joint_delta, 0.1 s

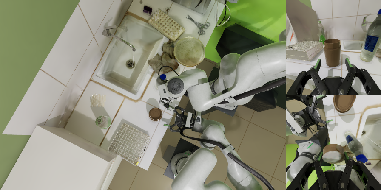R joints 37 -38 1 -163 -7 113 -44, 228 -107 219, -8 -21 -97, 100 -6 -7, 77. L joints -14 -85 -139 -158 -27 136 -116, 219 41 65, 97 22 -6, 22 -98 0, 91. Camera 283 209 1526, 8 -15 -99, -90 -45 0

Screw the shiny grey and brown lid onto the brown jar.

R588581529550451588318459 L500500500500500500500501
